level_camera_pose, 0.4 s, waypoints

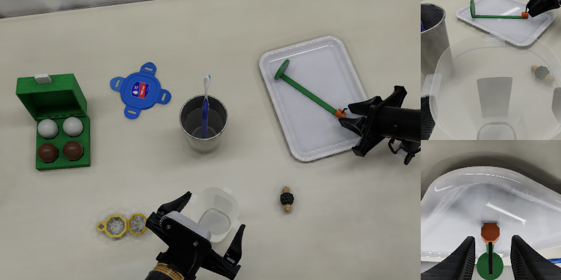R 285 880 337, -55 72 41, -62 -3 -79, 30. L 3 786 120, 45 50 74, 86 0 -52, 99. Camera 914, 0 95 31, 100 0 0
R571720334445572541438497421030 L501696280545550574586500448099

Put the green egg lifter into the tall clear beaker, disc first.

R569724337445573541438498421030 L499693276545549574585499448099
